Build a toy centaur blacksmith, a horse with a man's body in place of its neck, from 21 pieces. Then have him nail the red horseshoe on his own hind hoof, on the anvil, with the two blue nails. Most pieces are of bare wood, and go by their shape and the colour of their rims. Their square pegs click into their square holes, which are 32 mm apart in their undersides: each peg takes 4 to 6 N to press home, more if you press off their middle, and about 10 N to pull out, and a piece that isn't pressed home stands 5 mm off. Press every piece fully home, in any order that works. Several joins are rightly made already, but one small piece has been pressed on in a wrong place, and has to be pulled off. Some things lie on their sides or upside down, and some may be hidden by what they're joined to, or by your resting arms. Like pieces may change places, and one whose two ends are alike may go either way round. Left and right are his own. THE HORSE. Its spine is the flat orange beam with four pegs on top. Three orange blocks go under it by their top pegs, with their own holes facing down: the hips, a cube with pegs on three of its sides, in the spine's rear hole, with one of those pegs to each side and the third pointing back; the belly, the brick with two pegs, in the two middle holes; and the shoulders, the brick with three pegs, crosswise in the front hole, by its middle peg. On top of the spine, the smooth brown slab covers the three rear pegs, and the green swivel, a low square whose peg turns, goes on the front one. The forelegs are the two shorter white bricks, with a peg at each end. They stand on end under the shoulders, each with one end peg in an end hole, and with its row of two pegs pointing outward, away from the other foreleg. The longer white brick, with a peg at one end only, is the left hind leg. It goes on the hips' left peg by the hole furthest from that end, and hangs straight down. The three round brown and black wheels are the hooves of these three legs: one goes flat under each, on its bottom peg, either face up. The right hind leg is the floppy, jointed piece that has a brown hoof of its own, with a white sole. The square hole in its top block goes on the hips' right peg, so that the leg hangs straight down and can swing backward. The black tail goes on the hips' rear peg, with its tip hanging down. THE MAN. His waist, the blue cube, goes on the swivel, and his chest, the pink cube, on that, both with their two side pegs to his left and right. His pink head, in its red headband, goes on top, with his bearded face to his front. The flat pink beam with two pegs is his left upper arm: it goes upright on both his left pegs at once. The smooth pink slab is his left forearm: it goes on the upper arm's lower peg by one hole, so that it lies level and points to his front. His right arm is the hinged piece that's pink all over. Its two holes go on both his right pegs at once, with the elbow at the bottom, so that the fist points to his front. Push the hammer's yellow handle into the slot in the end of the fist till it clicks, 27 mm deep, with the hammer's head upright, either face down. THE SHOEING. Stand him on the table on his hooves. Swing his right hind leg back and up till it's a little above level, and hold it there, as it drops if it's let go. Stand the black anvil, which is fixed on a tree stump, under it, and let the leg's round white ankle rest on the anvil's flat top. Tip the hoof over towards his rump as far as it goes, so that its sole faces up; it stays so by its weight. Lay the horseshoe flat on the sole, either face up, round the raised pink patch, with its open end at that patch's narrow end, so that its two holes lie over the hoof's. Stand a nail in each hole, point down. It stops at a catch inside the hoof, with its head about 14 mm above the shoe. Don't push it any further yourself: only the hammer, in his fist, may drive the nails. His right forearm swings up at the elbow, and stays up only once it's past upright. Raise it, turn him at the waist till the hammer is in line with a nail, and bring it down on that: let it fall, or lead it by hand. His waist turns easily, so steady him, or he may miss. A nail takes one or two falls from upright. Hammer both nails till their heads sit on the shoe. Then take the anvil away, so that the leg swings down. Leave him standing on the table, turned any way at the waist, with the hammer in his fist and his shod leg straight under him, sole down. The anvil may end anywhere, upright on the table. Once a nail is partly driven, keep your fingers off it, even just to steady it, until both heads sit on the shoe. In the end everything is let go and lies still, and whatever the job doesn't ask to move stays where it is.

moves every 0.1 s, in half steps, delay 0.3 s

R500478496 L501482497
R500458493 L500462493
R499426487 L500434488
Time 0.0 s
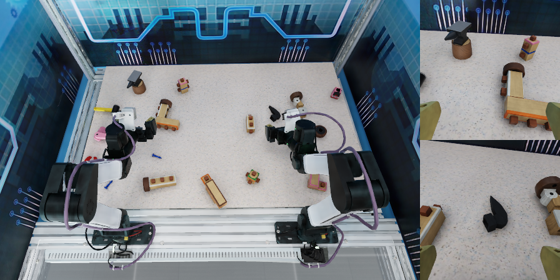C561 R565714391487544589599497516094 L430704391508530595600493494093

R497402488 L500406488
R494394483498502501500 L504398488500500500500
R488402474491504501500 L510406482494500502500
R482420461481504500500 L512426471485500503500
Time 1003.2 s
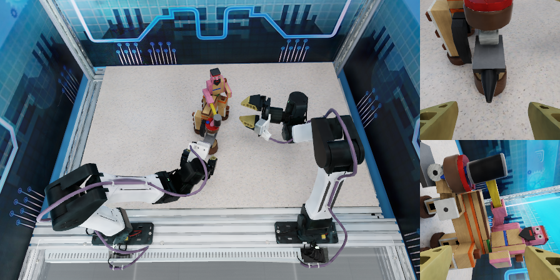C561 R521691388402501519503403523065 L491711356527548584594505467062

L494472509511498488500
L494472509510498489500
L494472509510498489500
L494472509510498489500
L494472509510498489500
L494472509510498489500
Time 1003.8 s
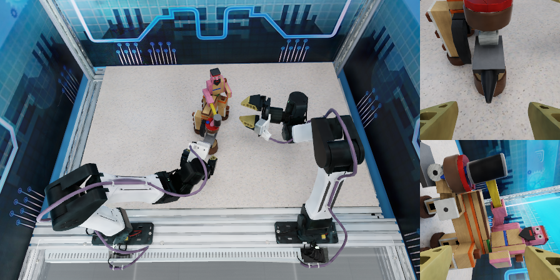C561 R521691388402501519503403523065 L491710356527547584594505467062

L494472509510498489500
L495472508511498491500
L499474506509500492500
L500482504506500494500
L499488503
L499492503
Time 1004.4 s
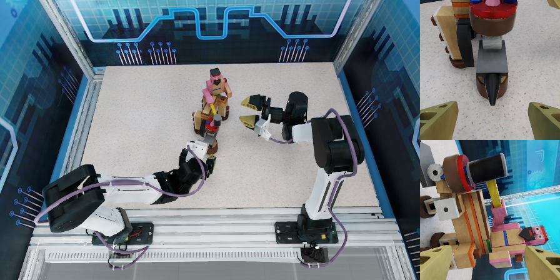C561 R521691388402501519503403523065 L491709356528545585594503467062

L499492503
L499492503
L499492503
L501492502
L505498511
L509502521
L514508529
L519516533503500501500
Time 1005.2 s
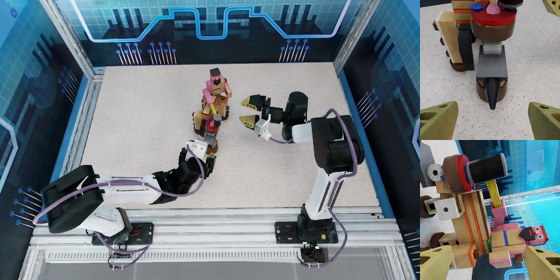C561 R521691388402501519503403523065 L491708357528543586595503467062

L524514534
L530504535505502497500
L530490528506504494500
L532488527505504492500
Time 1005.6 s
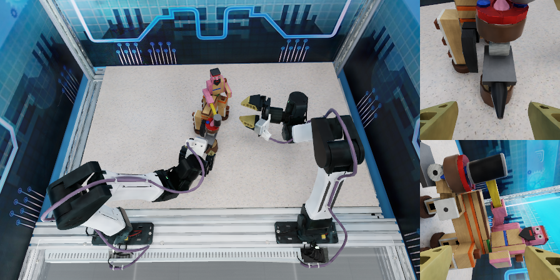C561 R521691388402501519503403523065 L490711361526544586595504469062

L529490527505504492500
L528496529504502495500
L524496523
L526494522
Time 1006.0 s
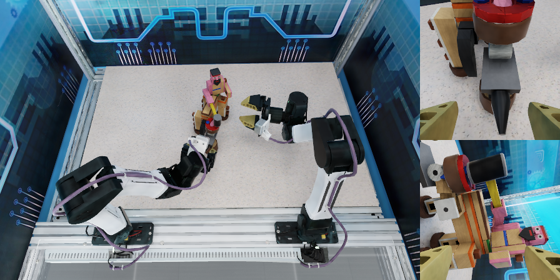C561 R521691388402501519503403523065 L491712364527543586595504469062

L524492523504502495500
L525496524
L523498525
L522496519
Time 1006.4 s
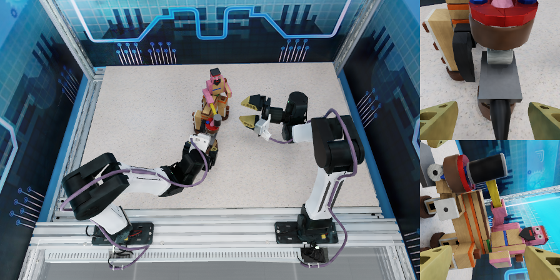C561 R521691388402501519503403523065 L493713366527543586595504468062

L521494515
L519492511
L518492510
L518492510
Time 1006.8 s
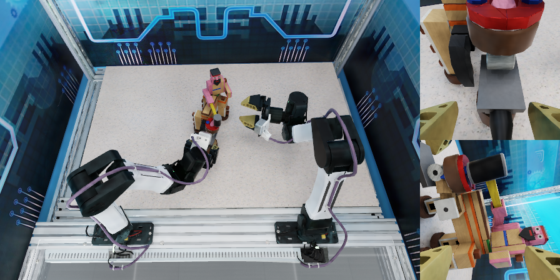C561 R521691388402501519503403523065 L493714368527543586595504468062

L518494510
L518494510
L518494510
L518494510
L518494510
L514494507
L508496505
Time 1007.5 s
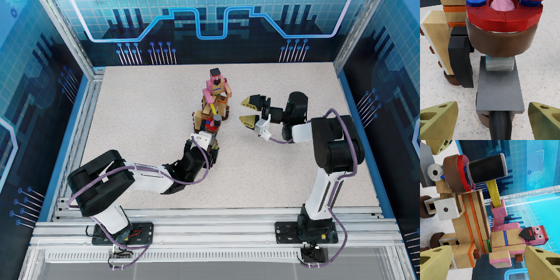C561 R521691388402501519503403523065 L494714368527542586595503468062

L506498501
L506498501
L504498502
L504498502
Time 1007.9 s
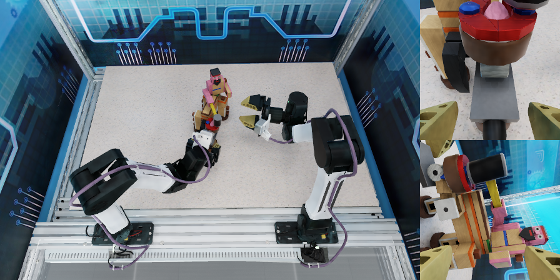C561 R521691388402501519503403523065 L495713369528541587595503468062

L504498502
L504498502
L504498502
L504498502
L504500502
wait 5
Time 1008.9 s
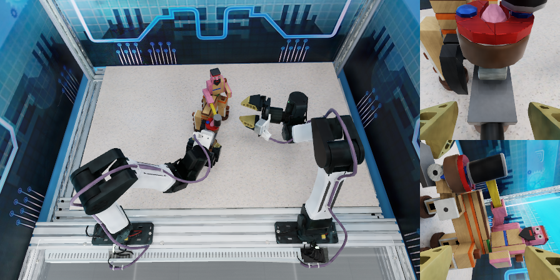C561 R521691388402501519503403523065 L496713370528541587595502468062

L500500500498500501460
L500500500498500501460
L500500500498500501480
L499500498498500501485
L499500498498500501485
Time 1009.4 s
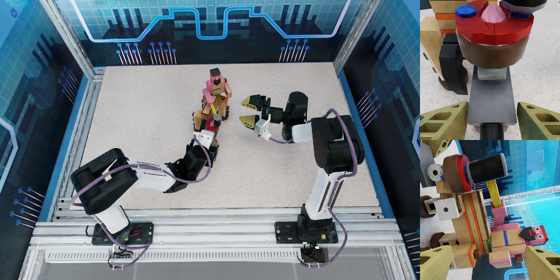C561 R521691388402501519503403523065 L496713370528541587595502468040

L499500498498500501485
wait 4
L500498500
L499494498
L493494485
L488496470
L484496456
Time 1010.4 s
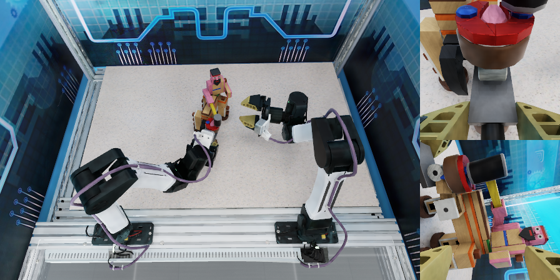C561 R521691388402501519503403523065 L496713370528541587595503468038

L475496447
L474496441
L471496443
L468496447502494496490
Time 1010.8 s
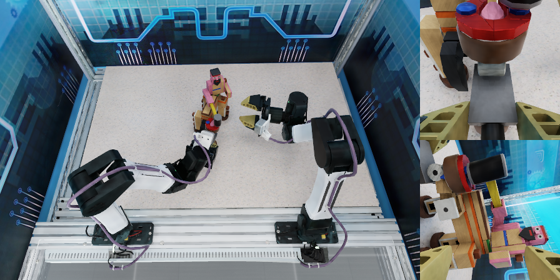C561 R521691388402501519503403523065 L495713367529543586594503467038

L466496451502492496490
L464494452503490498490
L466494458503490498490
L466494469505490497490
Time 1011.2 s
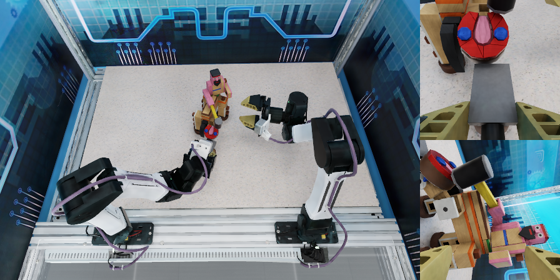C561 R521691388402501519503403523065 L494713359531544584593503464038

L466494477505488497490
L468494480505488497490
L470494479505488497490
L471494481505490497490
